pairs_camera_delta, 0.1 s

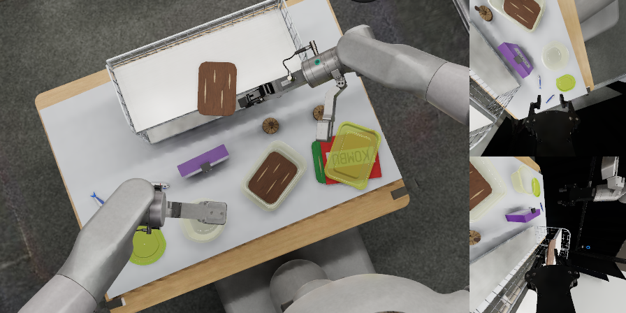R 28 -116 1172, -86 35 37, -38 6 -92, 23. L -161 107 1181, 0 8 100, -4 100 -8, 50. Camera 1378, 0 -8 -100

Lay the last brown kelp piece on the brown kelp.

R: position x=-6 y=+3 z=+2 rotation rx=+0.0 ry=-0.1 rz=+0.0 grip=-1 | L: position x=+0 y=+0 z=+0 rotation rx=+0.0 ry=+0.0 rz=+0.0 grip=+1
